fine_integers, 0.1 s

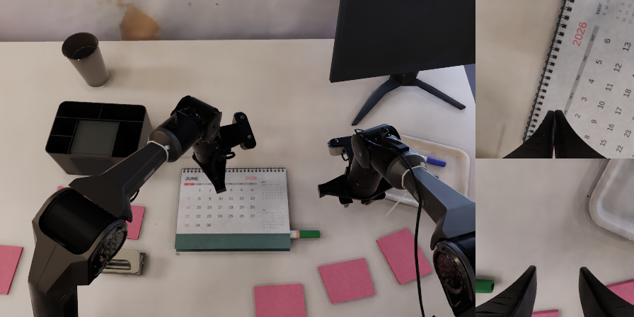R 296 -233 65, -6 -9 -99, 11 -99 9, 36. L 371 63 75, 8 -5 -100, -96 -28 -6, 0. Camera 4 -4 849, 44 2 -90, 0 -100 -2
29592,-23323,6529,30448,1681,-929,3567,37068,6305,7468,-25072,18825,-1472,0

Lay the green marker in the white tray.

27368,-18845,7242,29044,10503,-726,3574,36988,6306,7042,-24987,18945,-1330,0
